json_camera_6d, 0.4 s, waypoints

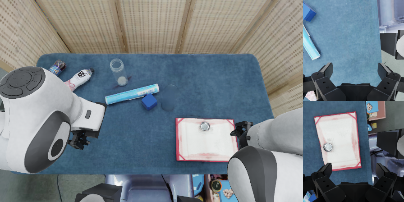R 277 159 548, -1 38 93, -15 92 -37, 85. L -209 96 563, 0 39 92, -16 91 -39, 85. Camera 866, 1 -35 -94
{"right": {"position": [0.277, 0.159, 0.548], "rotation": [0.989, 0.144, -0.043, -0.149, 0.915, -0.374], "gripper": 0.085}, "left": {"position": [-0.209, 0.096, 0.563], "rotation": [0.987, 0.149, -0.061, -0.161, 0.907, -0.389], "gripper": 0.085}}

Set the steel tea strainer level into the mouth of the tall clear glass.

{"right": {"position": [0.287, 0.162, 0.547], "rotation": [0.989, 0.144, -0.043, -0.149, 0.915, -0.374], "gripper": 0.085}, "left": {"position": [-0.156, 0.095, 0.581], "rotation": [0.997, 0.065, -0.027, -0.071, 0.918, -0.390], "gripper": 0.085}}
